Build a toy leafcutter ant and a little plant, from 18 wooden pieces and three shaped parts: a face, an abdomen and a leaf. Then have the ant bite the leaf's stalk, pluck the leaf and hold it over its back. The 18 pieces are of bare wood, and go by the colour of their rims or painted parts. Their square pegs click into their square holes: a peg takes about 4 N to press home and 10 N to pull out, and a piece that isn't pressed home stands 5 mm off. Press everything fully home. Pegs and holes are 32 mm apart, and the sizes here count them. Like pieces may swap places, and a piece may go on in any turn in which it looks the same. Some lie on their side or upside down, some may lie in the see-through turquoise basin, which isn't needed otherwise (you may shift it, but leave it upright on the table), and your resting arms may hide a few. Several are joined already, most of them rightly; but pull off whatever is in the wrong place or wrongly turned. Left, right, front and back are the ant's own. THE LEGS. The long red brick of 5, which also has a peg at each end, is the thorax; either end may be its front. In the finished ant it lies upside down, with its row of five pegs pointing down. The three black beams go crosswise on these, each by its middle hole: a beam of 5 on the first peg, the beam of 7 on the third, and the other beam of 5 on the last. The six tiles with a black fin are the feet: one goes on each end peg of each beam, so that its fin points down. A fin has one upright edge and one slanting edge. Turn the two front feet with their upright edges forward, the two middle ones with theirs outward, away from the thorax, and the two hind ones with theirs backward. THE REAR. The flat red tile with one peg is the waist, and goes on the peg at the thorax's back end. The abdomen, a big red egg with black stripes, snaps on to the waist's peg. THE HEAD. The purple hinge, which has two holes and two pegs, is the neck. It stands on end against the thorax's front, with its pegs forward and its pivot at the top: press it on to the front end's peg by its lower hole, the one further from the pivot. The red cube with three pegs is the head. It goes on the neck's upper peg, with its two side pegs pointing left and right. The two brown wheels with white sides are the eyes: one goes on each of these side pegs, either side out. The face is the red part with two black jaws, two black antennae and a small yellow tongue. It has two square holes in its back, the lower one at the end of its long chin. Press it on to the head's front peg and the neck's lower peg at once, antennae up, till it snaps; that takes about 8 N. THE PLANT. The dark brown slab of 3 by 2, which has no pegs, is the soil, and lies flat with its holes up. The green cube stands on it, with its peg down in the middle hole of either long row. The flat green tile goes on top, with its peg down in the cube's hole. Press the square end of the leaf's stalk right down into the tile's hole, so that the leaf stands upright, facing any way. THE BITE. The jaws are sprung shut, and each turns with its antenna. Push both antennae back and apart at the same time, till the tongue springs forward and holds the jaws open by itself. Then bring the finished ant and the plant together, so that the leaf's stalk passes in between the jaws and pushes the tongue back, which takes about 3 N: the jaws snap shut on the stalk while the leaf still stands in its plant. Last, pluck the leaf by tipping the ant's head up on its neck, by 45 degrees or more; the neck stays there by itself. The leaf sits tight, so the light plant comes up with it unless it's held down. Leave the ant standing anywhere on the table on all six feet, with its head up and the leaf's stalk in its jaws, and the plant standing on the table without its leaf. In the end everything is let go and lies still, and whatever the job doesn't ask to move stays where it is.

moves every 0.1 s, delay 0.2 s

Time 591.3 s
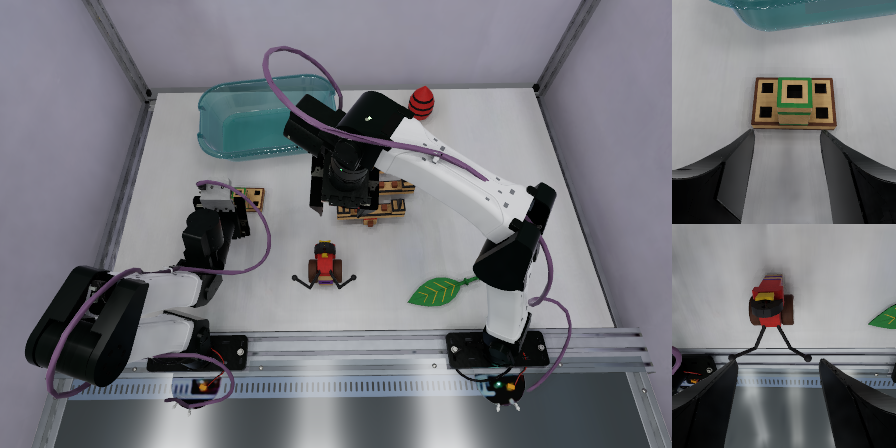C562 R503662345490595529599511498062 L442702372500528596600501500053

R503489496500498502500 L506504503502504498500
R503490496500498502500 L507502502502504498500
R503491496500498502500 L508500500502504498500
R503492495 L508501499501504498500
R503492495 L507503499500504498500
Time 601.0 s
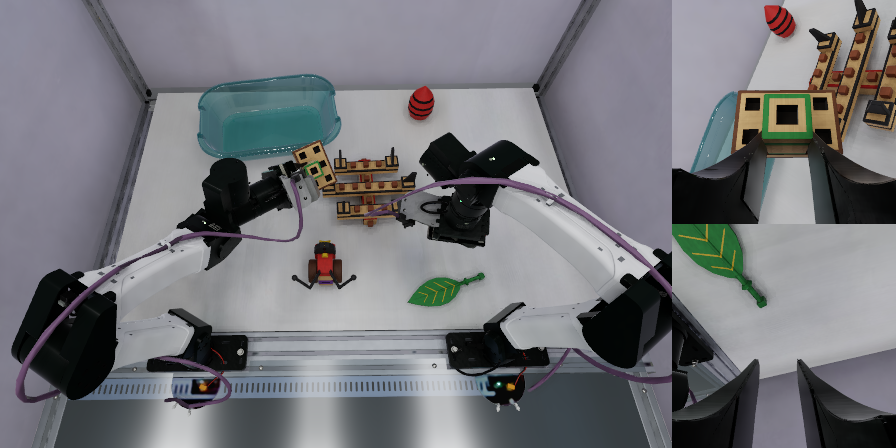C562 R569684337504600508507491599028 L492667370582516555531569434031

R518539487495470499500 L529484471517523506490
R516538487494472499500 L527486471516521505490
R510530491495478500500 L521488476512517503490
R505528495496484501500 L516491480509513502490
R501527497497489501500 L512492483507511502490
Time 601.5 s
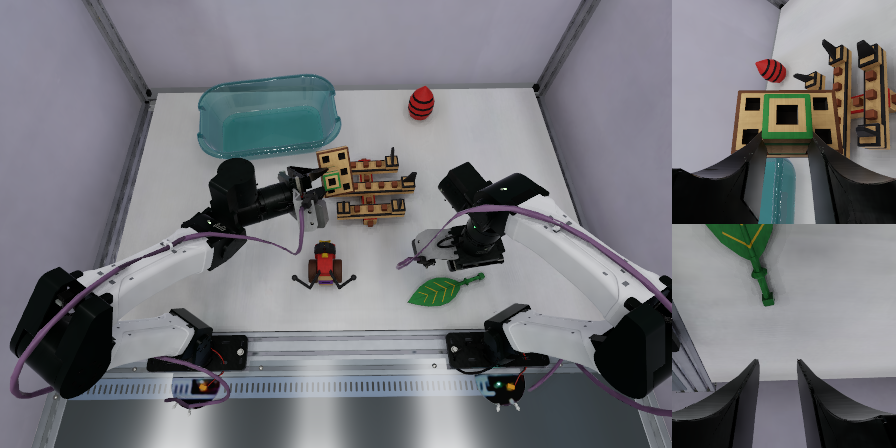C562 R576694332506600504479498598028 L501664363591514539513580441031

R502529496497492501500 L511493485507509501490
R501526495497494501500 L510493486506509501490
R501523495498496501500 L509494487505507501490
R501520495498497501500 L508494488504507501490
R501520494497498501500 L508494489503506500490
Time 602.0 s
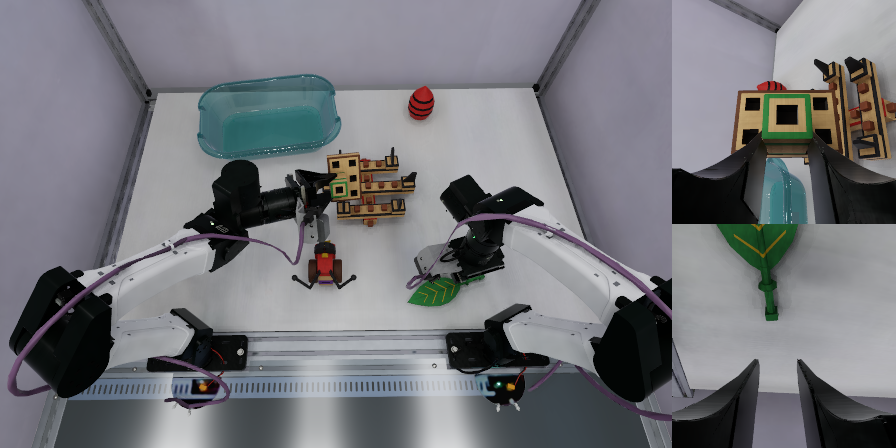C562 R577701332505600503470499595028 L503663360594514532506584446031

R502519494497498501500 L507494489502506500490
R502519494497498501500 L507494489502505500490
R502518493496498500500 L507494490502505500490
R502515493496499500500 L506495491502504500490
R501513493496499500500 L505495492501504500490
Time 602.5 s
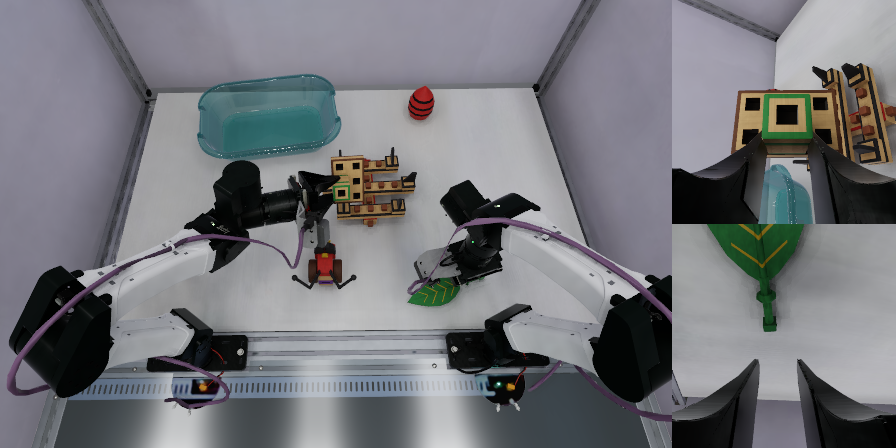C562 R577704332505600503468499595028 L505663358595514528503586449031

R502512492496500500500 L504495493501503500490
R502512491496500500500 L504495493500503500490
R502511490496500500500 L504495494
R502511490496500500500 L504495494
R502511491496500500500 L504495494
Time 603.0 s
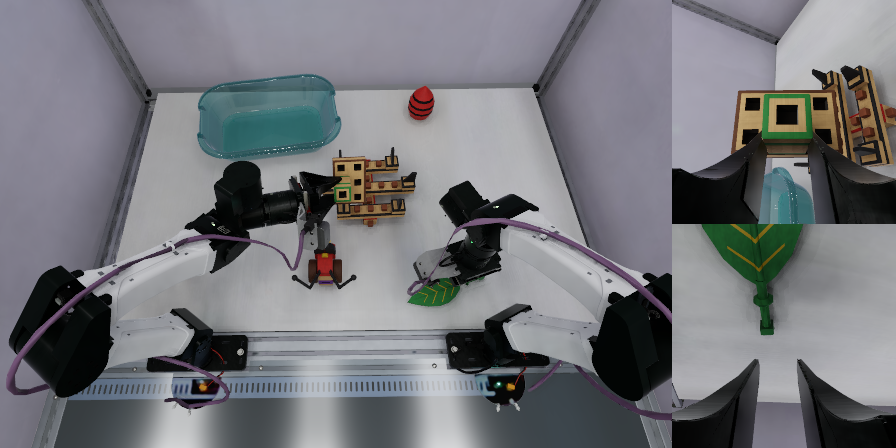C562 R577705333505600504467498594028 L505663358595514528502586449031

R502511491496500500500 L504496494
R502511491496500500500 L504496494
R502511490495500500500 L503496494
R502511490495500500500 L502497495
R502509491496500500500 L502497495
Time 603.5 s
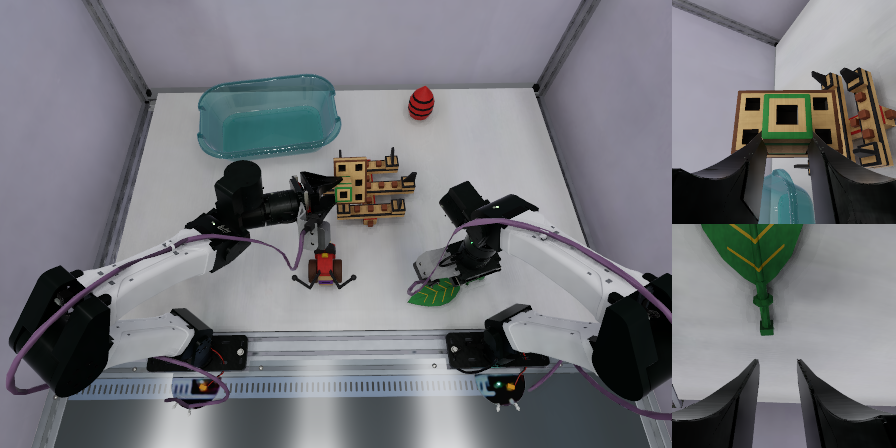C562 R577705333505600503467498594028 L506662357595514527502586449031

R502507494497500500500 L502496496
R502507494 L502496496
R502506494 L502496496
R502506494 L502496496
R502506494 L502496496
R502506494 L502496496
R502506494 L501497497
R501506495 L500497498
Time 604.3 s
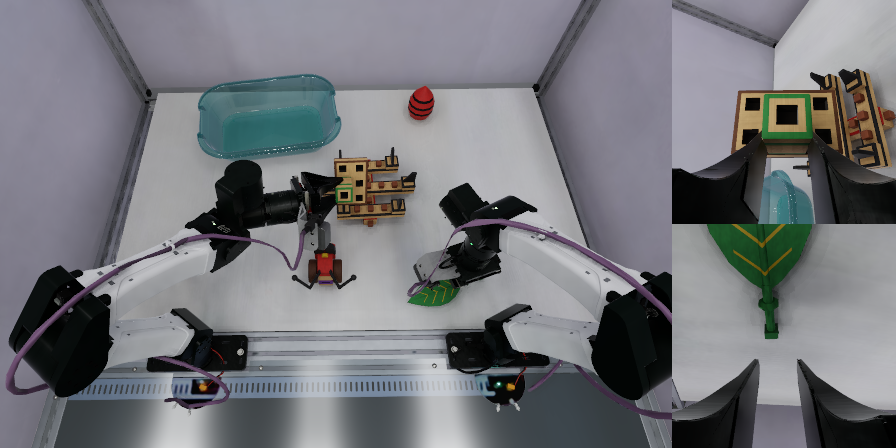C562 R578706332505600502467500594028 L506662357596514526501586449031

R500504497 L499497499
R500502499 L499497499
L500497499
L499497499
L499497499
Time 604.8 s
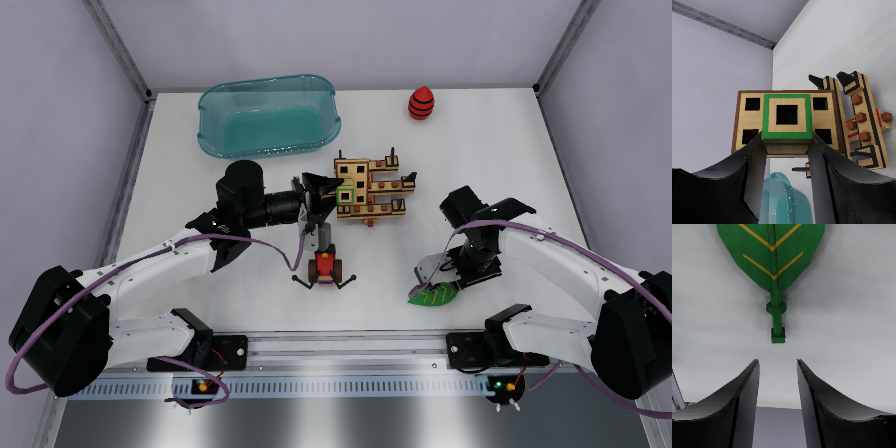C562 R578707331505600500467502594028 L506662356596514525501586449031

R500510499 L499497499
R500517499 L499497499
R500521499 L499497499
R499517502 L499497499
R497513505
R497510506
R498510504
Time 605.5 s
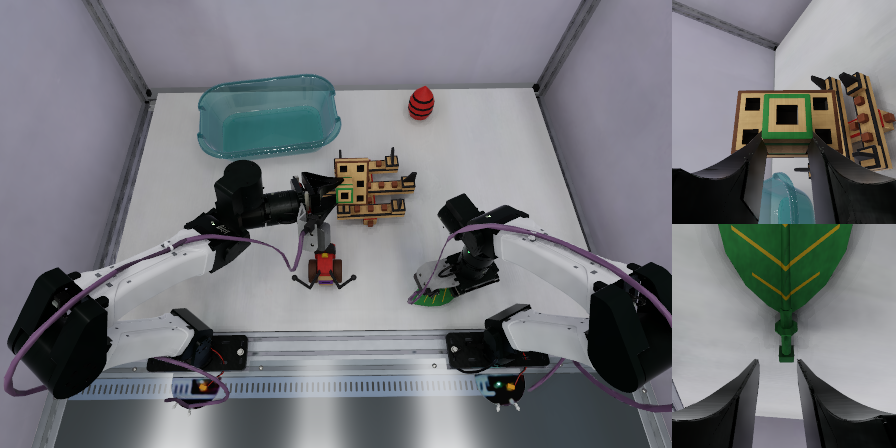C562 R578714329506600498467504594028 L506661356596513525501586449031

R498510503
R499509502
R499508502
R498507503
R499505503
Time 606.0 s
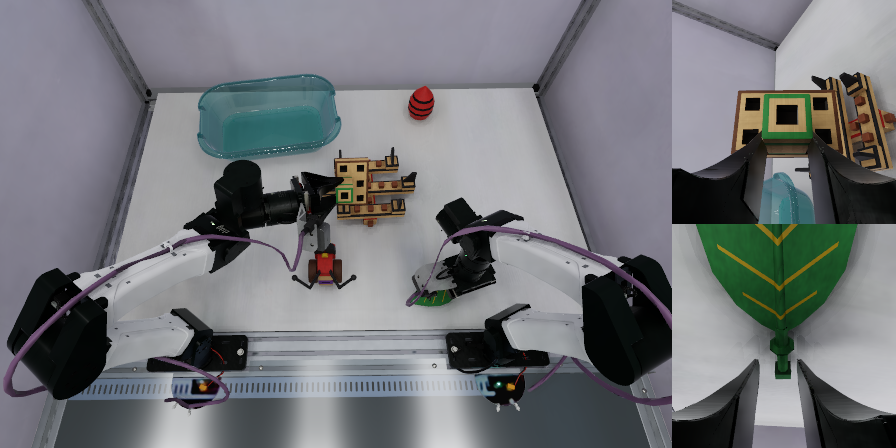C562 R578718330505600499467503594028 L506661356596513525501586449031

R499503502
R499501501
hold
hold
R499500500500500500472
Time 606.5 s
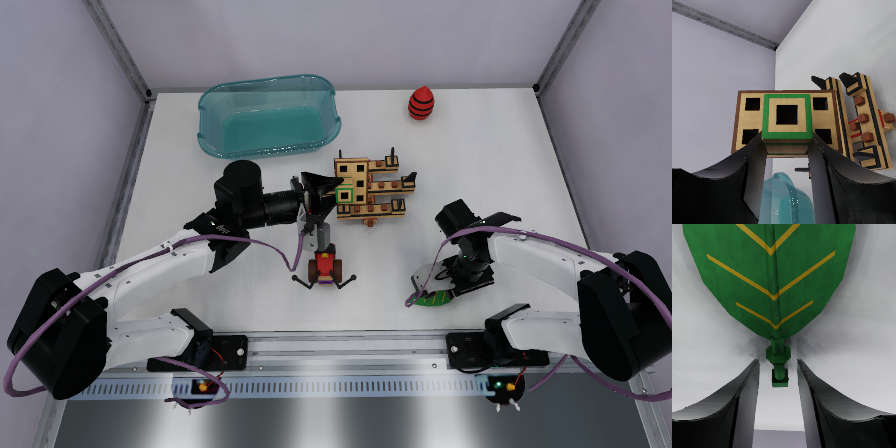C562 R578719330505600500467502594028 L506661356596513525501586449031

R500500500500500500472
R500500500500500500482
R500500500500500500493
R500500500500500500493
R500500500500500500493
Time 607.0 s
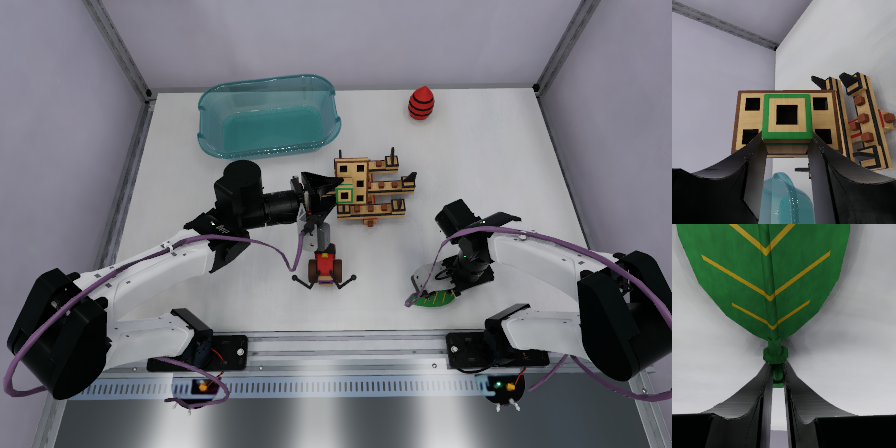C562 R578718330505600500467502594007 L506661356596513525501586449031

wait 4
R498480503502500501493
R497460505504500502493
R493441513505501505493
R489429520505502507493
R487433525503503509493
R486441526501503511493
R485447530500503513493
R483449535501502514493
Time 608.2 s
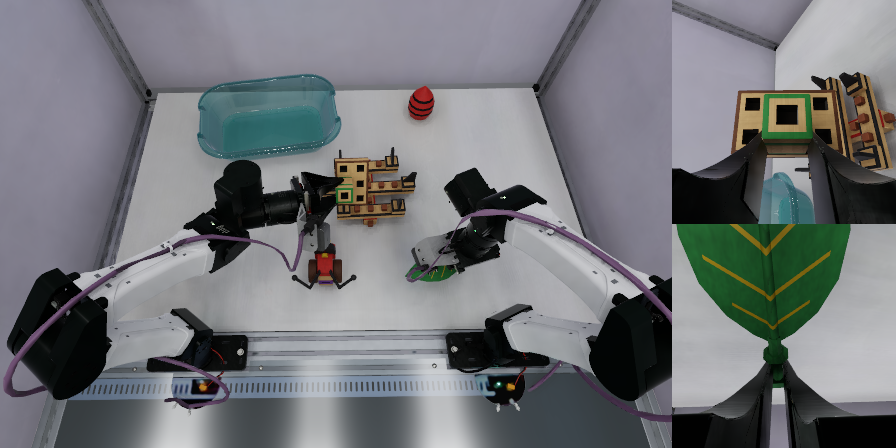C562 R573696340495599509471490595007 L506661356596513525501586449031

R483448539504502515493
R484447540505501516493
R486444538507501517493
R487442538509501517493
R481442531512499518493
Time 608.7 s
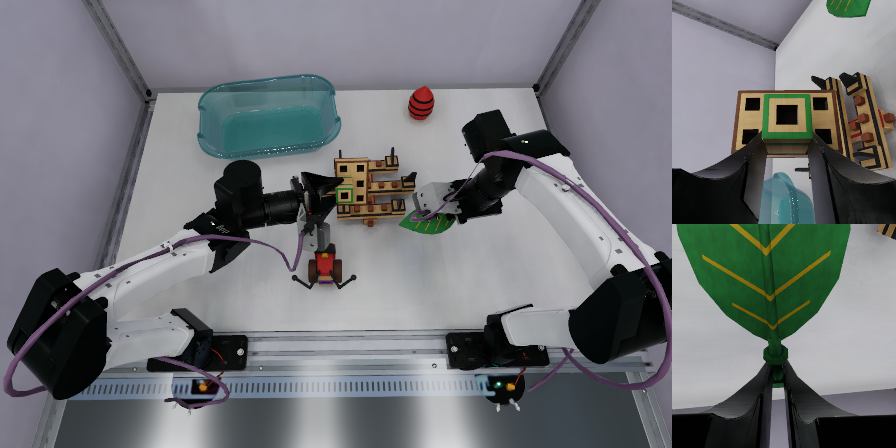C562 R569678357479596516479480596007 L506661356596513525501586449031

R474443525515498520493
R464454511516496521493
R458462502517496522493
R452468495518495523493
R446471490519495524493
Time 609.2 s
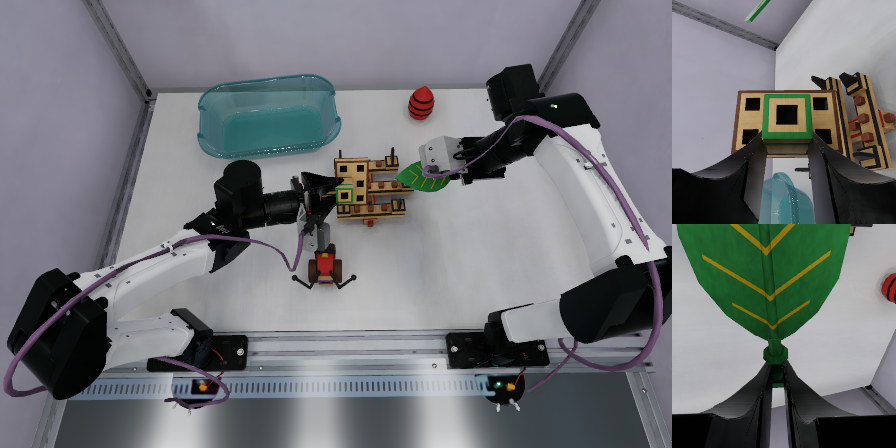C562 R560662365458586530484461591007 L506661356596513525501586449031

R457477494514496520493
R458477495513496521493
R457477495513496522493
R464480495511497519493
R460475489512494521493
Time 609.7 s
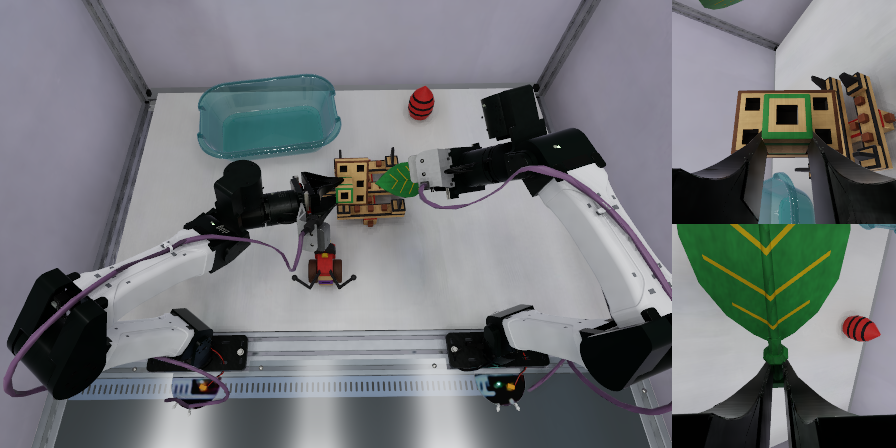C562 R546660359440572536487447584007 L506661356596513525501586449031

R460470487513494524493
R467475490510495520493
R465474483509492522493
R464470482510491524493
R469475485508493520493
